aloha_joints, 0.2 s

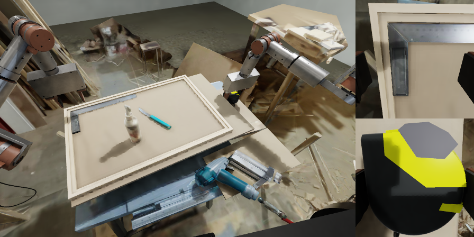R joints -27 48 41 -64 60 88 16, 757 -413 59, 20 2 -98, 15 -99 1, 69. L joints -147 -80 123 -80 -33 120 -61, 719 310 174, 11 4 -99, 27 -96 -1, 71. Torso joints 542. Base. Head -11 49. Camera 154 -13 632, 65 -12 -75, -18 -98 0
[-2.558, -1.398, 2.139, -1.403, -0.583, 2.087, -1.067, 0.99, -0.471, 0.845, 0.712, -1.119, 1.047, 1.541, 0.282, 0.96, 0.542, 0.000, 0.000, 0.000, -0.187, 0.850]

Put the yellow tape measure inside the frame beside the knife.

[-2.558, -1.398, 2.139, -1.403, -0.583, 2.087, -1.067, 1.00, -0.454, 0.841, 0.715, -1.126, 1.052, 1.562, 0.283, 0.83, 0.542, 0.000, 0.000, 0.000, -0.188, 0.850]
